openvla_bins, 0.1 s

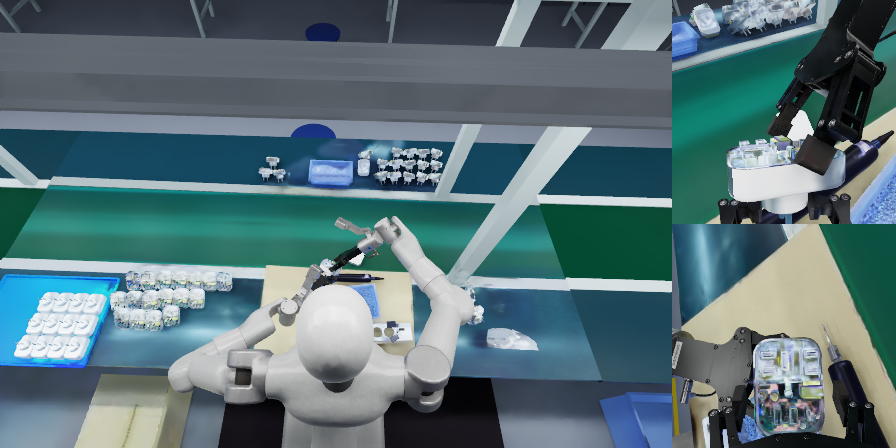R -4 158 1346, -75 51 42, 25 -37 89, 71. L -30 194 1367, 54 -47 70, 82 48 -31, 34. Camera 1383, 1 -54 -84

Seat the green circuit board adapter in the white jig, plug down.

127 128 129 128 128 128 255 128 128 128 128 128 128 70
